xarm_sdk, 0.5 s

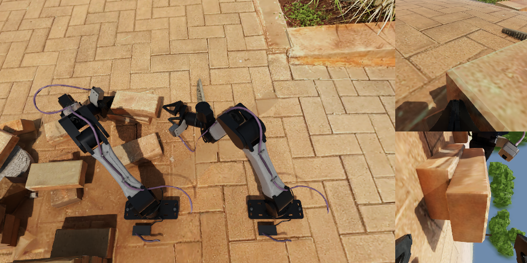R 398 184 76, 34 93 -12, 5 11 99, 89. L 480 438 82, 70 -68 -21, -69 -72 4, 0. Camera -170 34 966, 47 2 -88, 0 -100 -2
right.set_servo_cartesian([398.3, 183.5, 75.5, 96.7, -0.5, 160.0])
right.set_gripper_position(846)
left.set_servo_cartesian([479.6, 437.7, 81.6, 169.9, -77.4, -33.7])
left.set_gripper_position(0)

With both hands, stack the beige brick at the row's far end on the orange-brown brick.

right.set_servo_cartesian([398.2, 205.8, 74.6, 96.5, -0.6, 162.0])
right.set_gripper_position(845)
left.set_servo_cartesian([475.6, 436.0, 91.6, 155.9, -77.3, -19.2])
